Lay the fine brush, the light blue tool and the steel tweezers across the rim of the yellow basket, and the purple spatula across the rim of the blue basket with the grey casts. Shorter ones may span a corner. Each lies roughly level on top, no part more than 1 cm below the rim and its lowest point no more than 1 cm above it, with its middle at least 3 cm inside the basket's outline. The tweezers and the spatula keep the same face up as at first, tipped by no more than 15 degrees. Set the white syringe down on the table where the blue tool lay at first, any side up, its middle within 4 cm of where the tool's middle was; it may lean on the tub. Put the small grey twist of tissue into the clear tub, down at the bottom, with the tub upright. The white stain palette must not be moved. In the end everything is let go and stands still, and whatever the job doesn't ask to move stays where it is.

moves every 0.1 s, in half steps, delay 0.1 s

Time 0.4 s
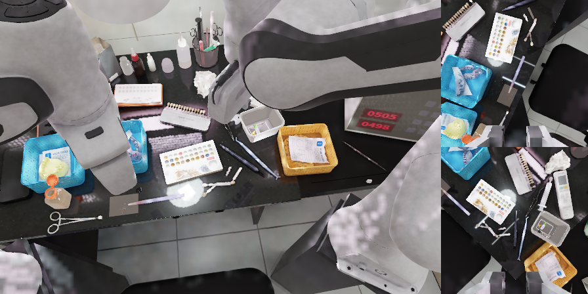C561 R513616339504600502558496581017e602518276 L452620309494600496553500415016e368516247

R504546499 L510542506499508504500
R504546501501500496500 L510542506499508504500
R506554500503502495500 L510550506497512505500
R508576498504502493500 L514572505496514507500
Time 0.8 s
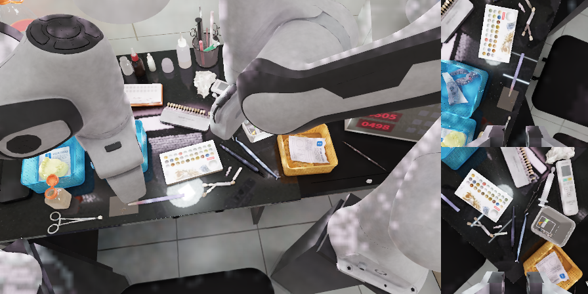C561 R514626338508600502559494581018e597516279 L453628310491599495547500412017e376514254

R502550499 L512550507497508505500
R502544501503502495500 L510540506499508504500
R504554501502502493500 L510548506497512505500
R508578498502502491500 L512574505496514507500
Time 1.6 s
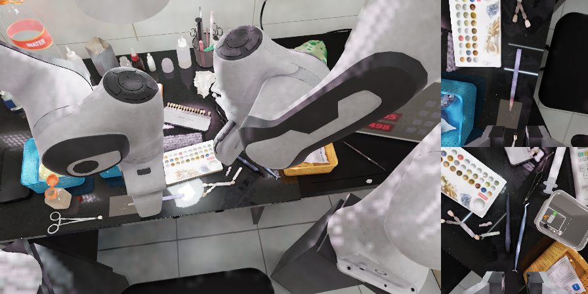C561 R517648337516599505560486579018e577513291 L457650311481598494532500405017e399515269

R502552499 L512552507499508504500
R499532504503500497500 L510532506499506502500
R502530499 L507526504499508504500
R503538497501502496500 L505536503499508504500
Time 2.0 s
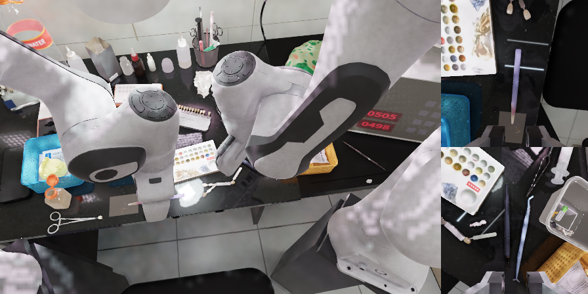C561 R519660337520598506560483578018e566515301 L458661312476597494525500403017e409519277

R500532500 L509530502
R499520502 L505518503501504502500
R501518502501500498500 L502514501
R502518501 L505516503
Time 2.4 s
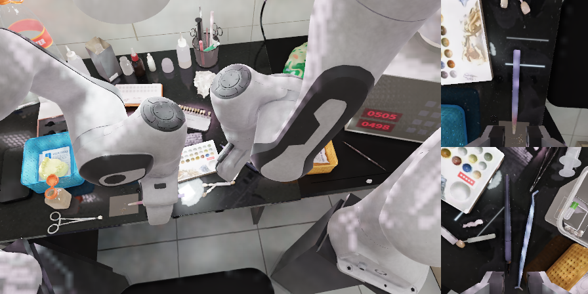C561 R519664336521598506561482578018e561517306 L459665312475597494522500402017e414521280

R499516502 L503516503501502502500
R498516501 L503516503501504502500
R500516500 L504516501
R500510500 L504510501
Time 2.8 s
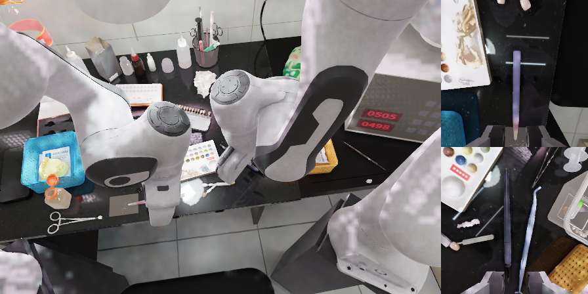C561 R520668336522597506561482577018e558518309 L460669313473596495520500402017e417523282

R498504501 L501504502
hold
hold
hold
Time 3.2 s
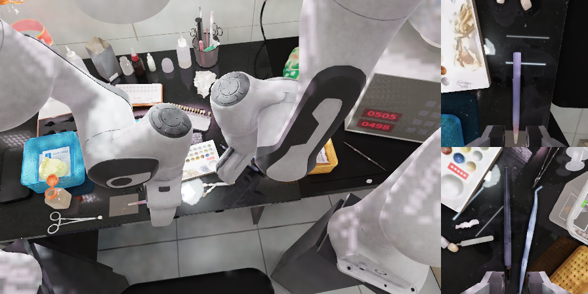C561 R519668336522597506561482577018e556520311 L460669313473596495520500402017e419524283

hold
R498522501 L500522500
R499540502 L499540498
R499546502 L501550498
R497530503 L504534501
R496520501 L503520503
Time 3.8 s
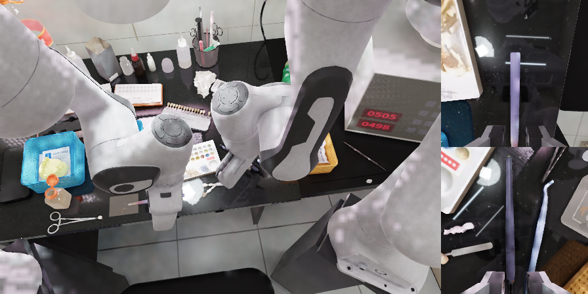C561 R519675337522597506561482577018e551523317 L460677312474596495520500402017e423527286

R500520500 L501518502
R501520502 L500520500
R499512502 L502514499
R498510501 L502510499
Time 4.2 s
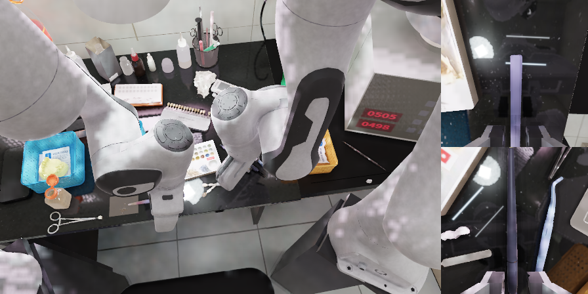C561 R519679337522597506561482577018e547526319 L460680313474596495520500402017e426530287

R500512500 L500512500
R500510500 L501512502
R498506501 L501510502
R498504501 L501504502
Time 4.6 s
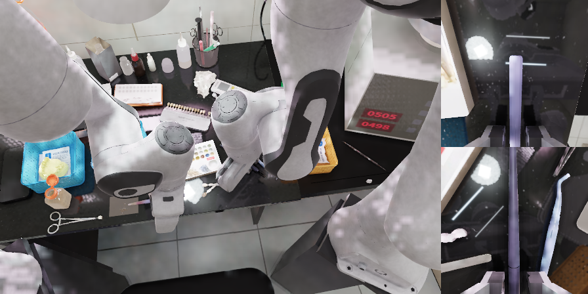C561 R519681337522597506561482577018e545527320 L460682313474596495520500402017e427531288

R500506500 L500506500
R500506500 L500506500
R498504501 L502506499
R498504501 L502504501
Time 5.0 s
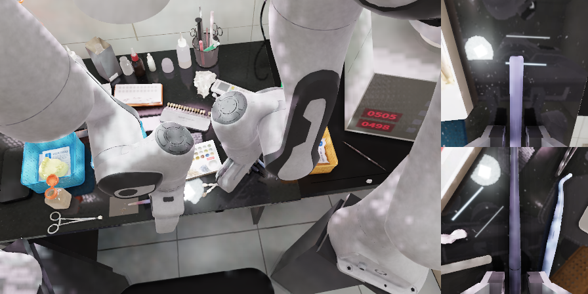C561 R519681337522597506560481578018e545527321 L460683313474596495520500402017e428531288

R498506501 L502506501
R498506501 L502506501
R498506501 L502506501
R498506501 L502506501
R498506501 L502506501
R498506501 L502506501
R498506501 L502506501
R498506501 L502506501
R498506501 L502506501
R498504501 L502502501
L502500501
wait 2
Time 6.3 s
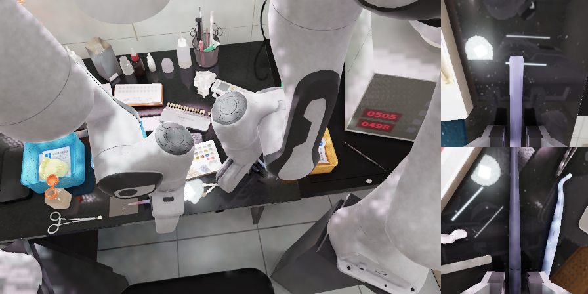C561 R519681337522597506560481578018e545527320 L460682313474596495520500402017e428531288

R498502501499500498488 L500500500499500502490
R498502501499500498488 L499500498499500502490
hold
hold
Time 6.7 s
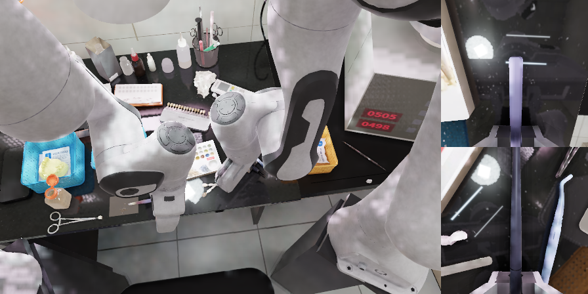C561 R519681337522597507560481577008e545527320 L460682313473596495520500402008e428531288

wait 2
R502484499 L500484500
R502466499 L500468500
R502440499 L498442501
R502428499 L496432499
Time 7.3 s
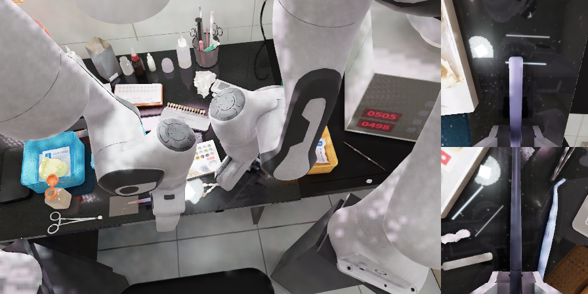C561 R519677337523597506560481578008e548525318 L460678313473596495520500402008e425529287

R503456497 L498458499
R503486497 L498488499
R501506498 L499508498
hold
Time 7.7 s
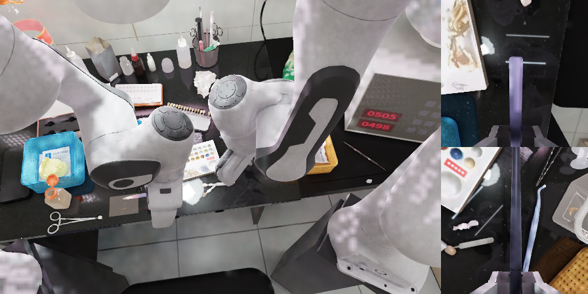C561 R519670336523597506560481578008e556520312 L460671313473596494520500402008e419525283

R499496504
hold
hold
hold
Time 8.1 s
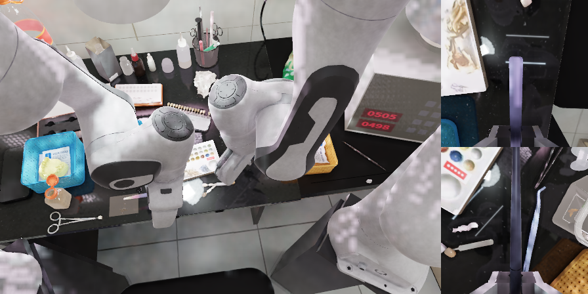C561 R519670337523597506560481578008e556520312 L460672313473596494520500402008e419525283

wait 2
R509484504499498502500 L494482508500494500500
R516468506495494505500 L489466515500490500500
R539464517486486510500 L477460531500478500500
R556476523479480514500 L469472541500468500500
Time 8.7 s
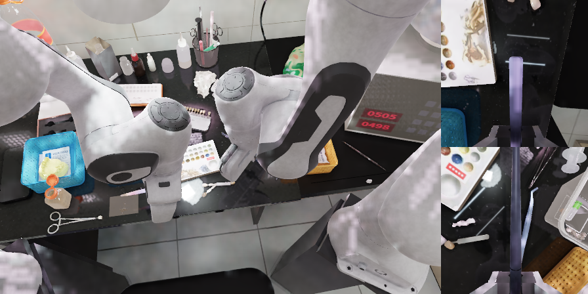C561 R523665339519598504556486582008e561517308 L458666316473596492529500404008e416523282

R540492519484488510500 L475490531499478498500
R539494517484488510500 L480492528500480500500
R547494515482482509500 L481488530500472500500
R550492518482488511500 L478488533500478500500
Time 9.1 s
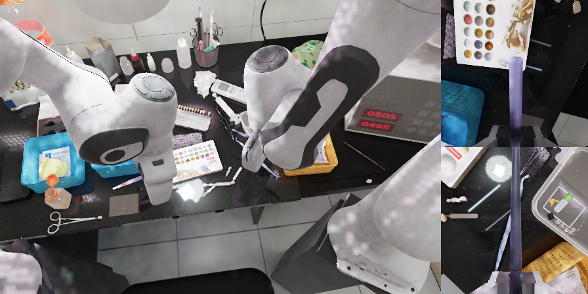C561 R531664342513599494548498588008e567516305 L453664321475596488545500411008e412521282

R552492517484488508500 L476490535500480500500
R553494511482484509500 L479492530500474500500
R555494513484488508500 L479490532500476500500
R556494510484486508500 L476490535500476500500
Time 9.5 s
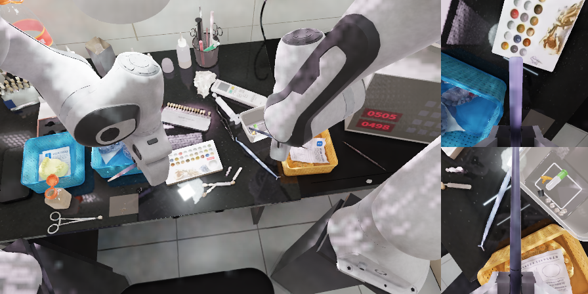C561 R543662345508598483539513591008e572515304 L448662329478596483561500421008e409521284

R558494501481482507500 L479492532500474500500
R557494506483488506500 L479494532500478500500
R551502505485490506500 L479502530500480500500
R541512500486488504500 L484508525500480500500
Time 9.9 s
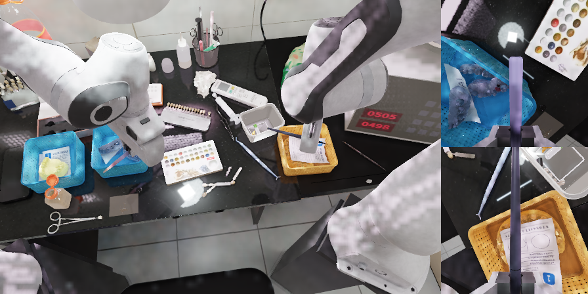C561 R555661346506596472528526592008e576514303 L443660335482596480574500433008e407520285

R539516500486490504500 L486512526500482500500
R534512505490492503500 L490510523500486500500
R519506503494494502500 L495506514500492500500
R507512502 L497514505
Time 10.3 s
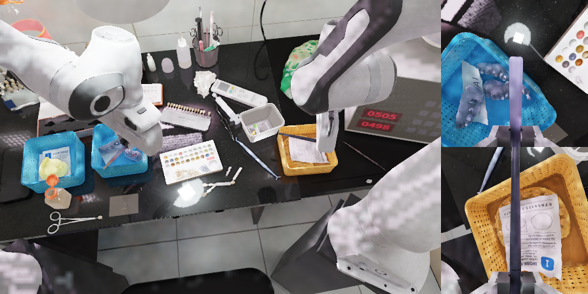C561 R562664346506593465521534592008e576515308 L440661339484596478582500442008e408522288

R500518500 L501518502
R499522502 L501522502
R497516503 L503516503
R497512503 L503512503
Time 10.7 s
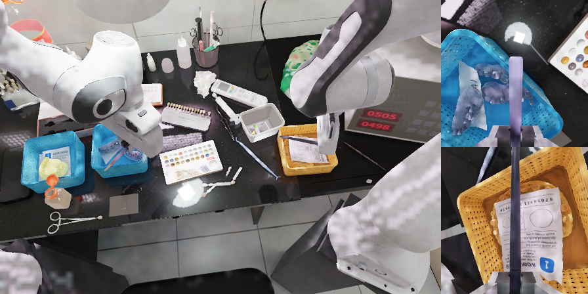C561 R563667346506593464521534592008e574516312 L440665340484596477582500443008e410523290

R498514501 L503514503
R498514501 L501512502
R499510502 L501510502
R497506503 L501506502
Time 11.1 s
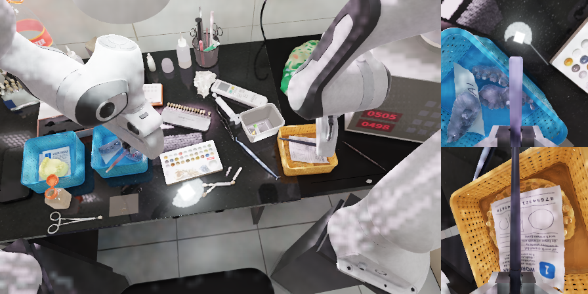C561 R563669346506593464521534592008e572517314 L440666340484596477582500443008e411524291

R499506502500500500511 L501506502500500500510
R498506501500500500511 L501506502500500500510
R499504502500500500509 L501504504500500500508
L501502504
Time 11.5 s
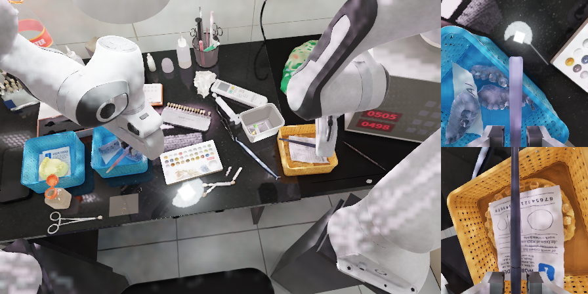C561 R563669346506593464521534592018e571517315 L440667339484596477582500443018e411524291

L501502504
hold
hold
hold
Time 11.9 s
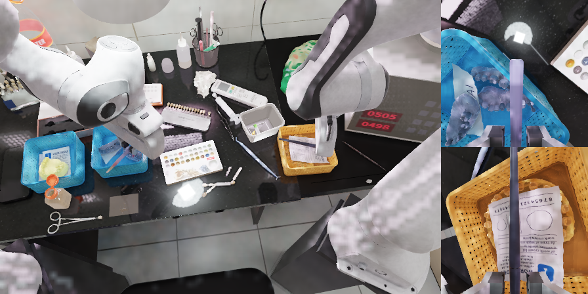C561 R563670346506593464521534592018e571517315 L440667340484596477582500443018e411524292

hold
hold
R492486500502504499500 L500492500
R484472500506508498500 L499484498
R462470496513514493500 L498470492503500497500
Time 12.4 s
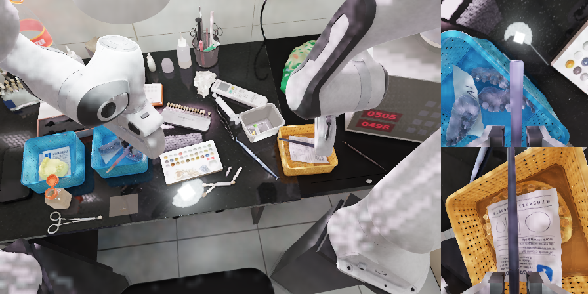C561 R561667347505594466523532592018e572517313 L441666340484596477582500443018e410523290

R449480493518520489500 L496462486507500496500
R440496491519522487500 L494460479509500496500
R442498490519524487500 L496464476511500495500
R446498489517524485500 L498466476511500493540
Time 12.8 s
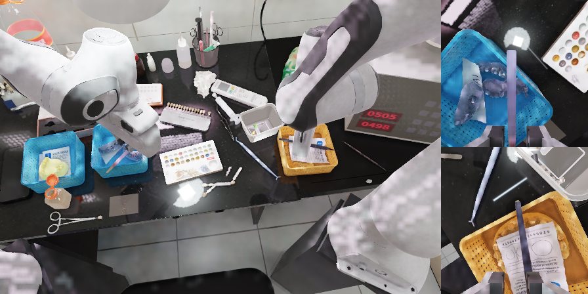C561 R549665345509597477541518589018e571515307 L440658337488598483582500443018e404519283

R445500487517524485500 L496468476513500493540
R446500485516526483500 L495468474513500493540
R448502485516524483500 L495470474513500493524
R471500491510512489500 L497482482505500497511
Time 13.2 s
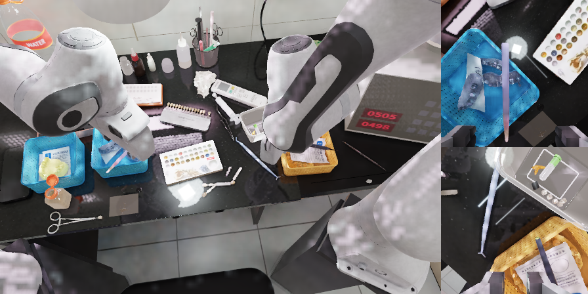C561 R539665343515598485556504583018e568516306 L440653333493599490582500443071e397516276

R477502492508512490500 L498484486505500497500
R477502492507518488500 L501482487507500496500
R468504488509516487500 L499478482509500496500
R477506490508512490500 L495482483505500497500
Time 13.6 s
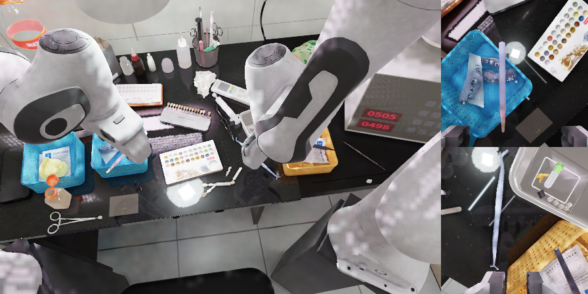C561 R533666340521597489565494576018e565516307 L440649330497600495582500443076e392514271

R489508497504508493500 L497490490505500497500
R491510496502508493500 L500492494
R489508497502508493500 L497492490
R491506496504506493500 L498492492504500499500
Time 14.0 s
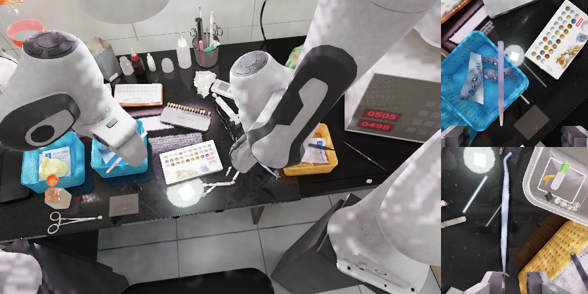C561 R529667339525596490570489571018e561518309 L440646328499600498582500442076e388514267

R491506496505506495500 L498490492
R491508496505506495500 L498492492503500497500
R496506499 L498494494
L499498496
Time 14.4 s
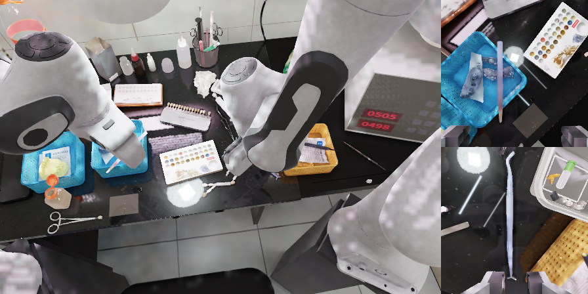C561 R527669337528596491572485567018e558519310 L440645327500600500582500442076e385513264

R503498503
R503498503
R503498503
R502498501
R500498500
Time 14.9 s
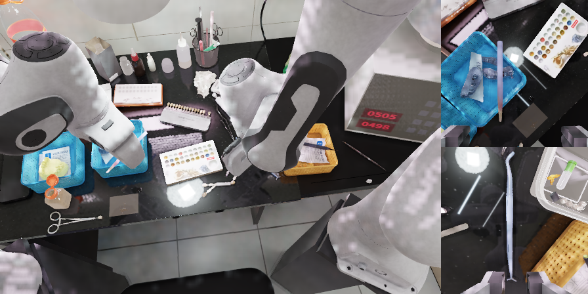C561 R527669338529595492572484567018e558519311 L439645327500600500582500442076e385513264

hold
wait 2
R500524500
R500550500
R499558502
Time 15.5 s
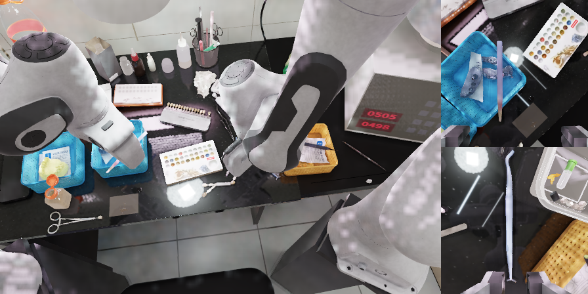C561 R528671338529595492572484567018e557520312 L439645327500600500582500442076e385513264

R497544505
R497520505
R498516501
R498514501
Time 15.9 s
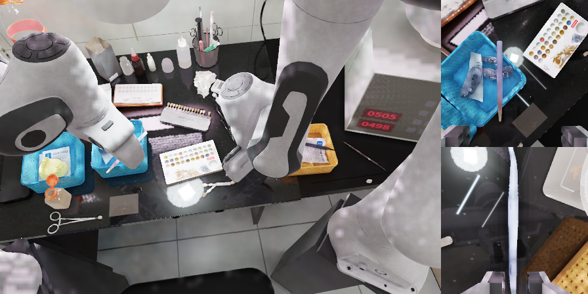C561 R527679338529595492572484567018e549525319 L439645327500600500582500442076e385513264

R499512502
R499506502
R498506501
R498506501
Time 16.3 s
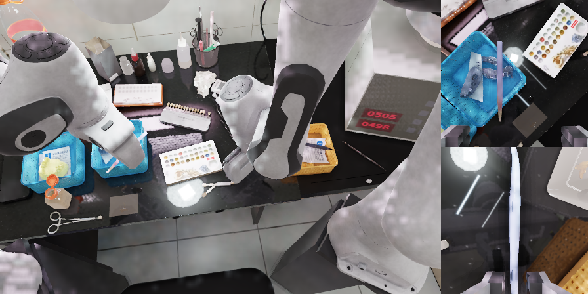C561 R527680338529595492572484567018e548526320 L439645327500600500582500442076e385513264

R500508500
R501506502500500500488
R499506502500500500488
R499504502
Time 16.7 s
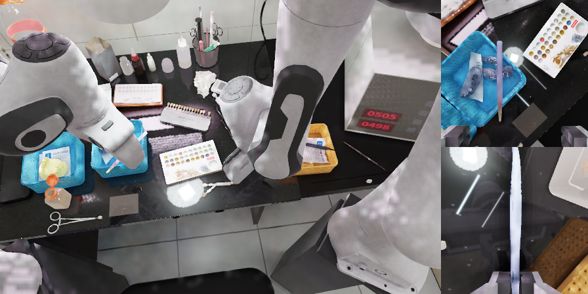C561 R528681338529595492572484567007e547526321 L439645327500600500582500442076e385513264

R498502501
R498486501
R500468500
R500444500498500501506
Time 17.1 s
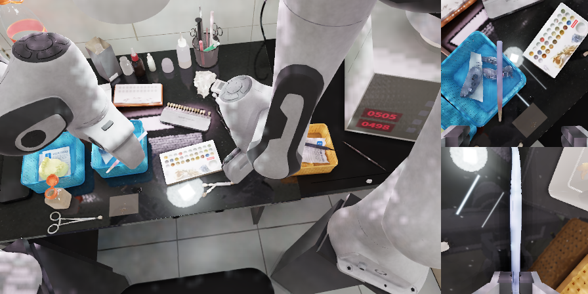C561 R527680338529595492572484567006e549525319 L439645327500600500582500442076e385513264

R502432499
R501458498
R501488498
R501510498
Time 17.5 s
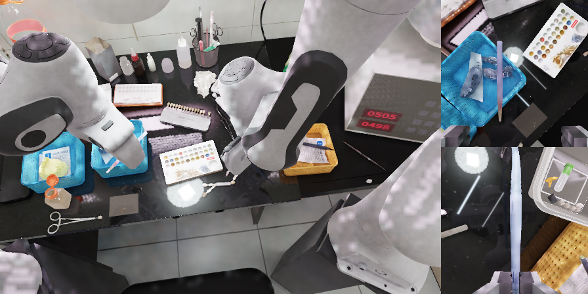C561 R527669338529595491572484567006e558519311 L439645327500600500582500442076e385513264

R498506501
hold
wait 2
R498484499499498502500
R495470495495494505500
